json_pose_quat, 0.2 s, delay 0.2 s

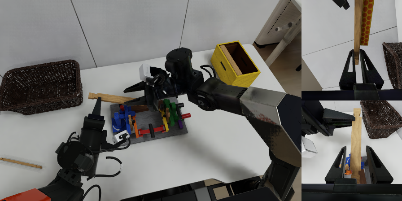R 338 47 206, 15 94 -30, 99 -15 2, 36. L 337 132 209, 96 -27 4, 13 31 -94, 10. Camera 43 44 671, 49 -11 -86, -22 -98 0
{"right": {"position": [0.338, 0.047, 0.206], "rotation": [0.379, -0.606, -0.531, -0.455], "gripper": 0.036}, "left": {"position": [0.337, 0.132, 0.209], "rotation": [0.527, -0.316, 0.616, -0.493], "gripper": 0.010}}

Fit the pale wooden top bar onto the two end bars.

{"right": {"position": [0.341, 0.063, 0.197], "rotation": [0.394, -0.626, -0.516, -0.432]}, "left": {"gripper": 0.000}}
